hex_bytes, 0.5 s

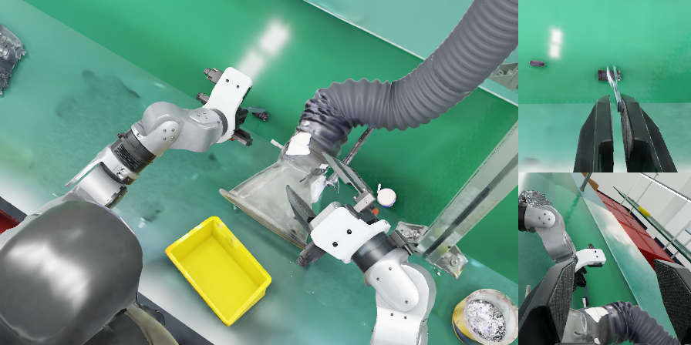R 61 619 292, -57 2 82, 69 -53 49, 56. L -27 862 537, 39 68 62, 84 1 -54, 5. Camera 964, 0 90 43, 100 0 0

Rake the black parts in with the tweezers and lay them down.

80080080080080080052578A809788800800800FFF
